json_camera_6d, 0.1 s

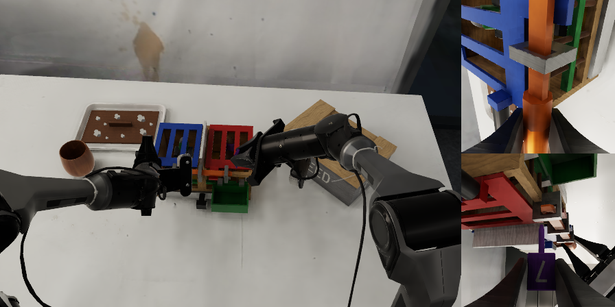R 21 6 826, -74 16 66, -37 72 -59, 21. L -179 39 880, -13 -9 99, -4 100 9, 19. Camera 821, 0 -64 -77
{"right": {"position": [0.021, 0.006, 0.826], "rotation": [0.568, 0.675, 0.471, -0.370, 0.720, -0.587], "gripper": 0.021}, "left": {"position": [-0.179, 0.039, 0.880], "rotation": [0.990, 0.025, 0.136, -0.037, 0.995, 0.091], "gripper": 0.019}}

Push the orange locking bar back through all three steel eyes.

{"right": {"position": [0.021, 0.006, 0.826], "rotation": [0.568, 0.675, 0.472, -0.370, 0.721, -0.586], "gripper": 0.000}, "left": {"position": [-0.170, 0.039, 0.879], "rotation": [0.992, 0.015, 0.126, -0.027, 0.995, 0.093], "gripper": 0.000}}
